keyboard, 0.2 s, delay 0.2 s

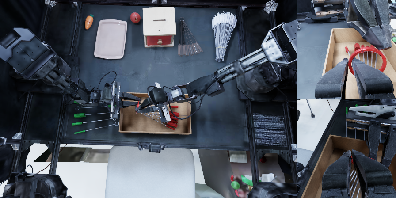R -42 702 133, -89 41 -23, -24 1 97, 0. L -48 735 176, 100 9 -4, -4 -1 -100, 5. Camera 831, -1 97 25, 100 1 0

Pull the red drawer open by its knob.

R> d19 r3 w48 i14 q3 l5 z40 L> d2 f4 s3 i1 e8 j7 x5
